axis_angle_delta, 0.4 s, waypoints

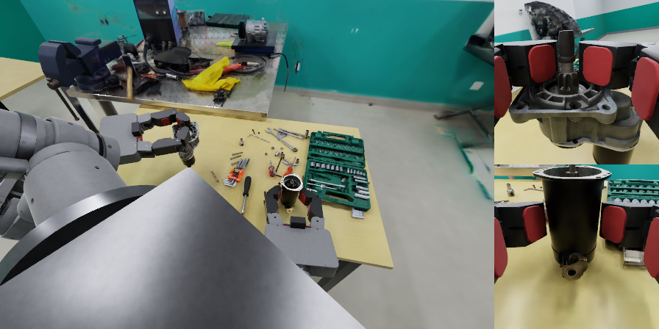R 528 241 67, 75 61 -25, 63 -78 -1, 38. L 395 601 218, 87 -50 -3, -49 -84 -24, 2. Base. Head 46 48. Camera 118 44 690, 47 48 -75, 71 -70 0

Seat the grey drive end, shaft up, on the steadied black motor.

right position: -0.1 0.0 0.0; rotation: 0.06 -0.10 -0.99 2.7; gripper: 2.8
left position: 0.5 -1.9 1.3; rotation: 0.09 -0.06 -0.99 1.3; gripper: 0.0
base: 0.0 0.0 0.0
